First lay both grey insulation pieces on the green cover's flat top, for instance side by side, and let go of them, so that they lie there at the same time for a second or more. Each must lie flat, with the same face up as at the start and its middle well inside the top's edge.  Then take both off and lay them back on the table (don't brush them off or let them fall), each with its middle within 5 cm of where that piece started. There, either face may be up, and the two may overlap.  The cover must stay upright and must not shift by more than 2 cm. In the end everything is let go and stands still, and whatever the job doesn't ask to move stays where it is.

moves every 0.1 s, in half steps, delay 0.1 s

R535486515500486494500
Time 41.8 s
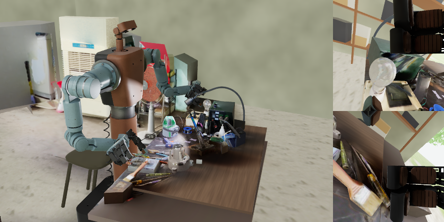C520 R466680579575561476532498595145e395676610 L556679768576560474501460408146e500671808

R573472531500472487500 L501496504
R603454554498460482489 L501496504
R625436574496448478489e536502493
R628418601494440477490e540500488
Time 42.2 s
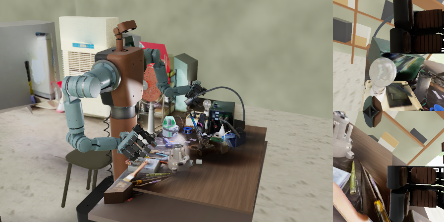C520 R484673589584554496506498600134e399677608 L556678768576560475501460408146e500671808

R624406621491436476492
R608400640486436478489
R588400649482436481491
R563406656481436481490
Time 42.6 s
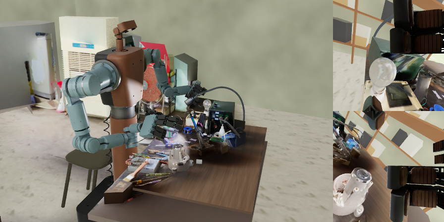C520 R509653617584541535458509590116e410676603 L556678768576560475501460408146e500671808

R543410661479440482492
R525422663476442485490
R507432666472442487491
R487450660469446490490
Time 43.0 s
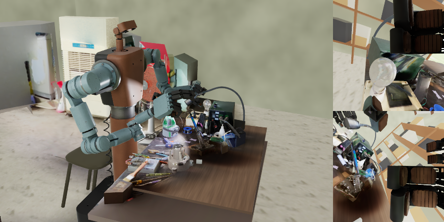C520 R517636653565542564424529558099e424672598 L556678768576560475501460408146e500671808

R477462653467448491491
R465482644464450494490
R457498635460456495491
R452516621458460496490
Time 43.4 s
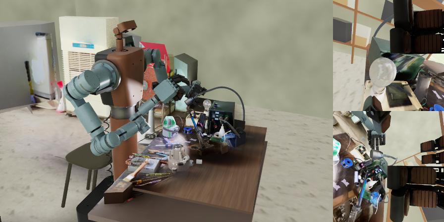C520 R511631686539559570411543514082e436666595 L556678768576560475501460408146e500671808

R451528607457462499492
R453544587454466502500
R454556574454472502500
R460566553453478504500
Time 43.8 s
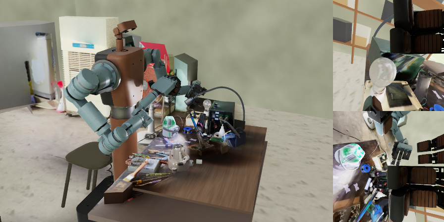C520 R501641707522582553412540474071e445660595 L556678768576560475501460408146e500671808

R466572536451480505500
R474574518451486507500
R479576501451492507500
R483568489459494510500
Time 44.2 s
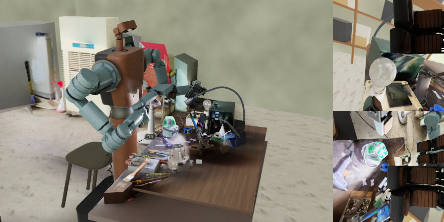C520 R495659713514597518415521451071e449656596 L556678768576560475501460408146e500671808

R494558479462500507500
R501542478469502503500
R500526481479500501500
R501510491490500502500e503498503
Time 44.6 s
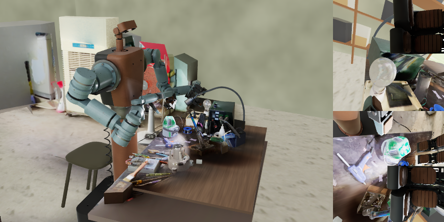C520 R494671707509599492414503448071e459644595 L556678768576560475501460408146e500671808

Re493512505
R498496505
R498496505
R499496504
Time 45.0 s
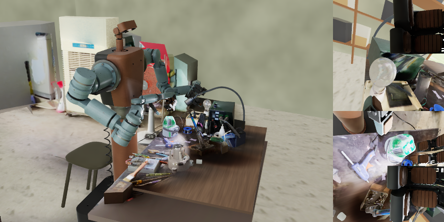C520 R494672706508599489414501449071e460644595 L556678768576560475501460408146e500671808

hold
hold
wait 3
R520504478496504501500
R539506456492508503500
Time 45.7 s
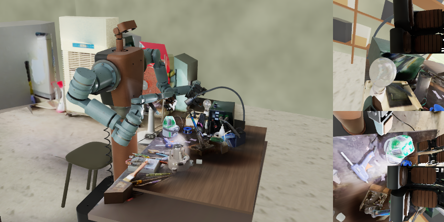C520 R494672706508599488414501448071e460643594 L556678768576560475501460408146e500671808

R555520440490512502500
R562534431488516502500e481514471
R551564446494514494500e450566486
R532588469500512489500
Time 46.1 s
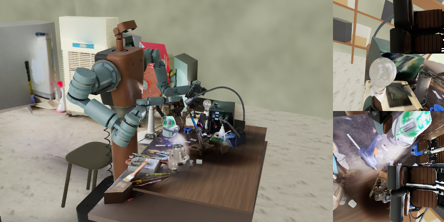C520 R506677694508598481410499456071e457644590 L556678768576560475501460408146e500671808

R538598482499512492500
R550592497501510491500
R560562514504506494500
R544536516
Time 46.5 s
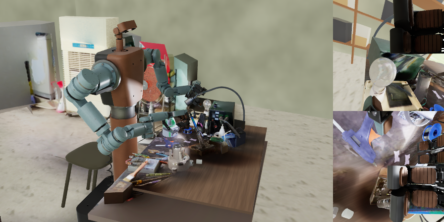C520 R516696692513597482407505463071e444660595 L556678768576560475501460408146e500671808

R544524516499502498500
R541518519
R541514515499500496500
R542516517501500497500
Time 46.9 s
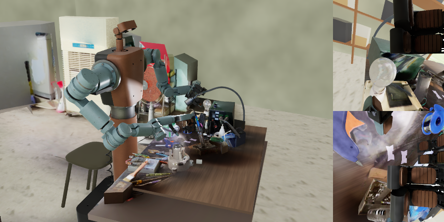C520 R525702696512598484407505465071e449658603 L556678768576560475501460408146e500671808

R526508508
R506500500
hold
hold
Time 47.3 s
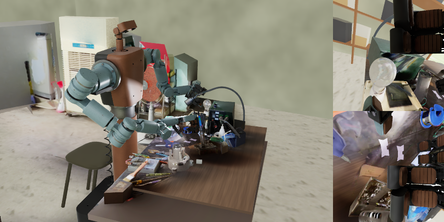C520 R529703697513598483407506465072e454653606 L556678768576560475501460408146e500671808

hold
hold
R504518501504510494465
R508534499509520490465
R525536504511530496474
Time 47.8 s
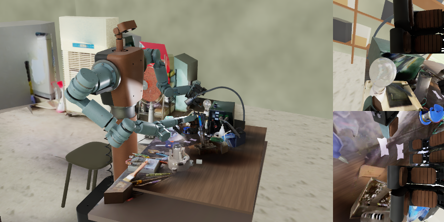C520 R530705697516598486405511470037e452655610 L556678768576560475501460408146e500671808

R547528506511536496478
R538518510508528497492
R526510508504520499495
R515514505503510501500
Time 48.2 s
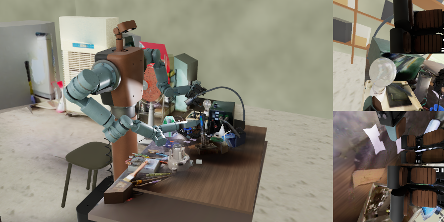C520 R539711698516598488401515493006e447657626 L556678768576560475501460408146e500671808

R503518503
R500514500
R500510500
R492508503495488498500
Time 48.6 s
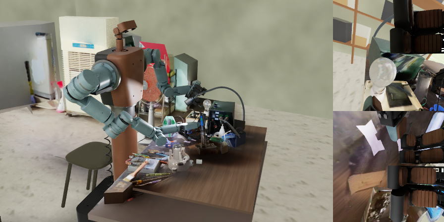C520 R540714698515598489401515496005e446655633 L556678768576560475501460408146e500671808

R485504505490476497500
R485502501490472497500
R487502500490472497500
R487502500490474495500
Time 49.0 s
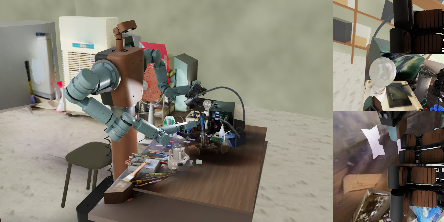C520 R537714700519597487404516478005e450654626 L556678768576560475501460408146e500671808

R488500502489474493500
R486502503490472495500
R486502503490472495500
R486500503489474493500
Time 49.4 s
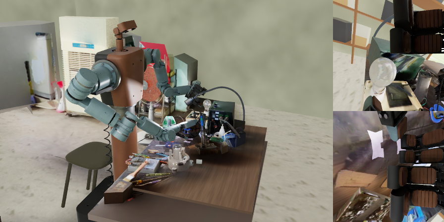C520 R534713702526596486411517457004e455650622 L556678768576560475501460408146e500671808

R484500504491474493500
R492496501494484496500
R502490499
R500486500
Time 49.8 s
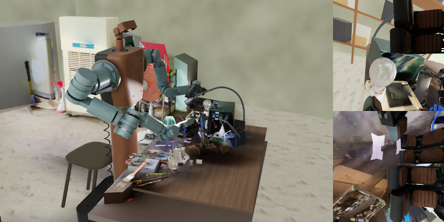C520 R531713702531594485419517444004e459647620 L556678768576560475501460408146e500671808

R500484500
R501484496503518503517
R499486492505534507517
R492488496509538514524
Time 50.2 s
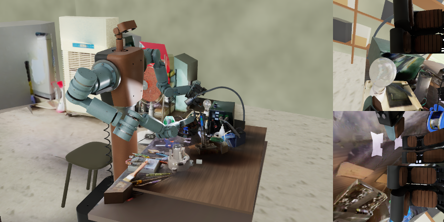C520 R532710701529594481414517452014e458648616 L556678768576560475501460408146e500671808

R494488496509538512519
R490490497511538513525
R490492497511538513519
R493492498510538511524
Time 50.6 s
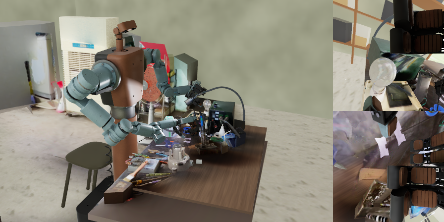C520 R532708698517596477403512480049e447660617 L556678768576560475501460408146e500671808

R494490500510538511518
R493494505507520508507
R495498508505504502500
hold
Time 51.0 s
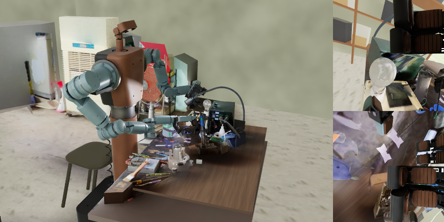C520 R530705699507598481400508500068e438664627 L556678768576560475501460408146e500671808

hold
hold
hold
R506514504505492496461
R512526510507484491461
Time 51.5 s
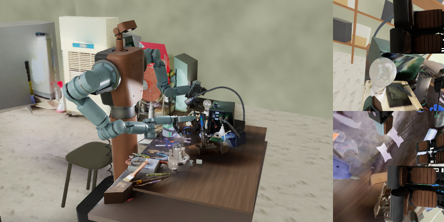C520 R530706700508598483400508499052e439663626 L556678768576560475501460408146e500671808

R515526501502484487472
R513520502500486489478
R509530495498494494500
R505540492
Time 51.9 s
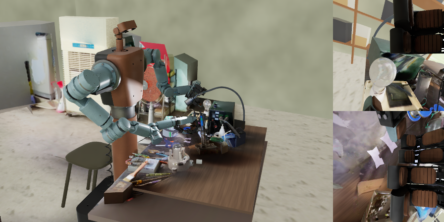C520 R532706703516598491402515490004e445660623 L556678768576560475501460408146e500671808

R505546496
R507550495
R506550498492476495500
R503550501484454491500
